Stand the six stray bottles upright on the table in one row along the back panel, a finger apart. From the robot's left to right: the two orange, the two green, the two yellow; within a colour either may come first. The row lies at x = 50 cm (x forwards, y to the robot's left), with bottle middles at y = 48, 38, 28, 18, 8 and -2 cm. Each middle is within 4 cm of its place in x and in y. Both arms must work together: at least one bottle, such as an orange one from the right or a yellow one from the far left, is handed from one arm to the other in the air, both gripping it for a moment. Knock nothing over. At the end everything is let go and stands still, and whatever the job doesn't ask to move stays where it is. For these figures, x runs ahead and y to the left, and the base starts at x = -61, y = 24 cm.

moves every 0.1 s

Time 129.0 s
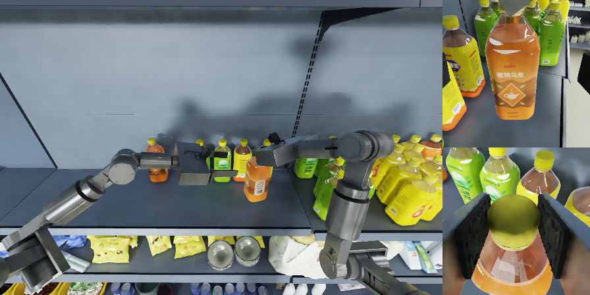C534 R531598387459554574587499549031e573628308 L507603377593526526527500404094e376618315 E500534

L503505501
L505510502
L512521504
L518531505
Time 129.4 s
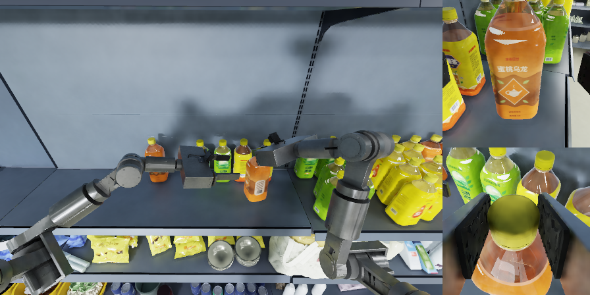C534 R531598387459554574587499549031e573628308 L510609378593526526527500404094e379620314 E500534

L523535506
L526535507500501500500
L527527506e531511495
L527519506e533509496
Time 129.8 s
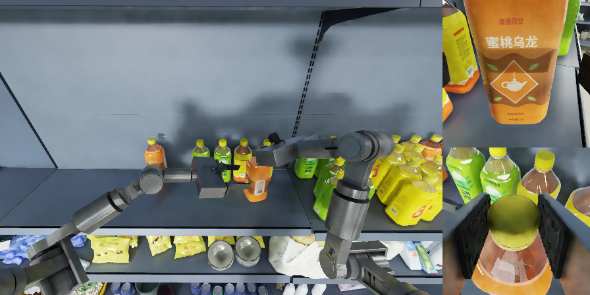C534 R531598387459554574587499549031e573628308 L521622382593526526526501404094e389625313 E500534

L527512506
L525508506
L523506505
L522505504
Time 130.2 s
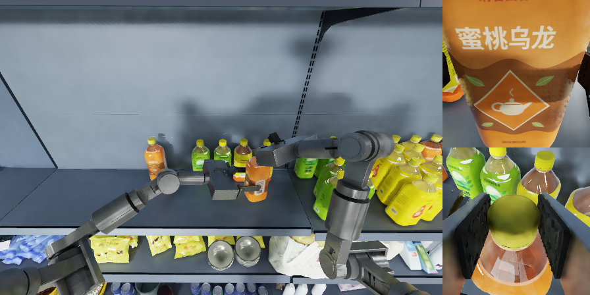C534 R531598387459554574587499549031e573628308 L531627384593526526526500404094e399625313 E500534

L518503504
L514502503
L508500501500500500460
L503499500500500500460
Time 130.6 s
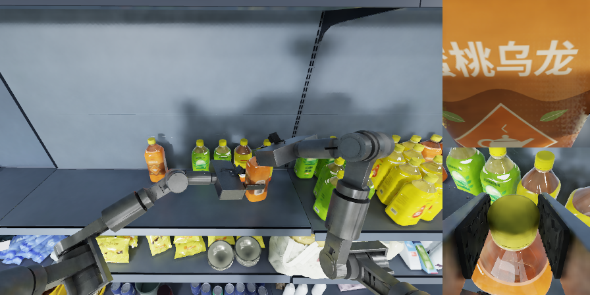C534 R531598387459554574587499549031e573628308 L535628385593526525526500403075e404624314 E500534

L500500500500500500460
L500500500500500500460
L500499500500500500460
L500499500500500500460
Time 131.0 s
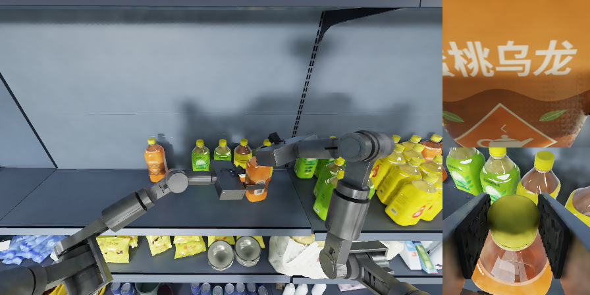C534 R531598387459554574587499549031e573628308 L535628385593526525526500403074e404624314 E500534

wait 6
R500499500500500501535
R501499500500500501535
R503496495500500500526
R505493490 L501497501
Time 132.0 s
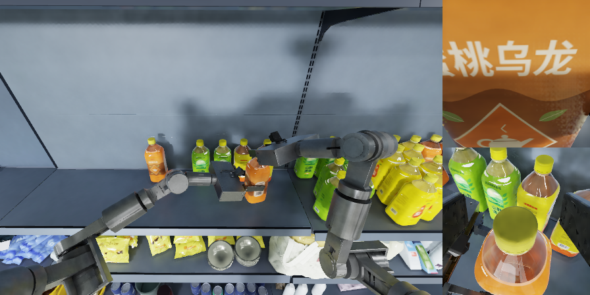C534 R531596386459553574587500549065e573627309 L535630385593528525526500403074e403625313 E500534

R510485482e509490511 L496498501500498499490
R515480475e511485515 L491499501500496499490
R514483481 L480501502500492500490
R509488489 L471501504500488500490
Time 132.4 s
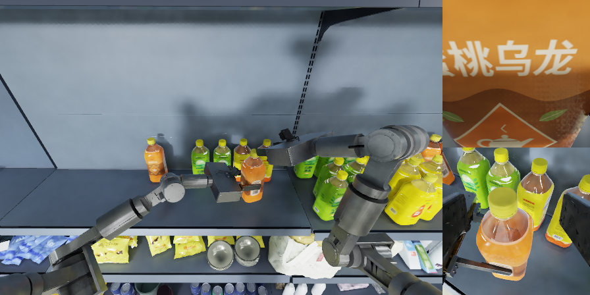C534 R536589378458553574587500549065e575623313 L529629386590527533535499406074e401630308 E500534

R503497505500498500500 L462502505501484500490
R499503517500496500500 L456503505500482501490
R497510528499495500500 L455504505500481501490
R495513535499495500500 L455503505500481500490
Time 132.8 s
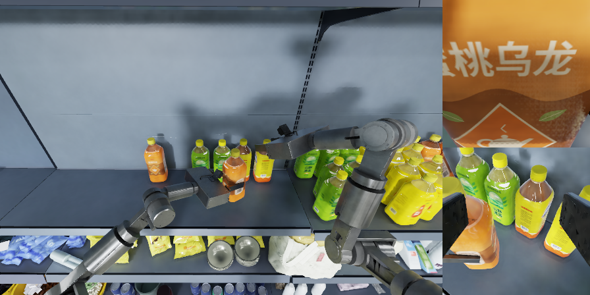C534 R535590387454553572584499554065e577622314 L511630388578527556558500419074e402645292 E500534

R496511527500497501500 L455504505500481500490
R498507517500498501500 L455503505500481500490
R499503508 L455502506500481500490e510516468
R500501502 L455502506500481500490e507512473
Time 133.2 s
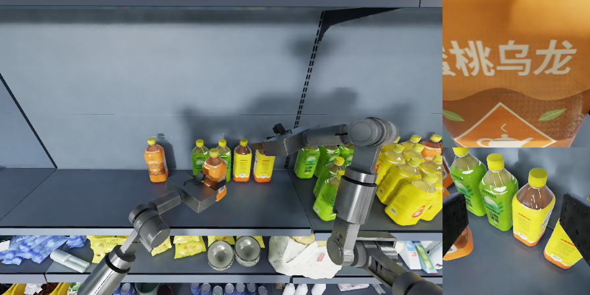C534 R534593393452553570583500556065e578623313 L492631391559527576579500439074e409654276 E500534

L455502508501481501490
L456503509500481500490
L457502510500481500490e510504484
L457501512500481500490e504502492
